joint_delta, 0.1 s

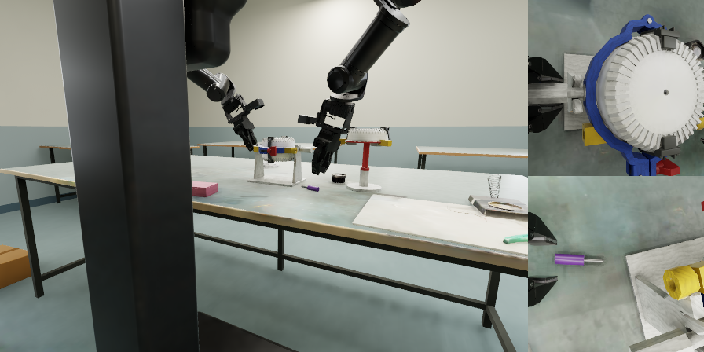R joints 94 -135 -50 -101 -62 31 12, 401 -196 71, 8 26 -96, 96 -27 0, 33. L joints 97 144 60 -76 48 13 -41, 503 132 132, -1 -46 -89, -100 2 0, 21. Camera -479 -451 212, 87 47 -18, 47 -88 0

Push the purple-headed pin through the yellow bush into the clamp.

R508496500507498500497499 L502501499498499502503479
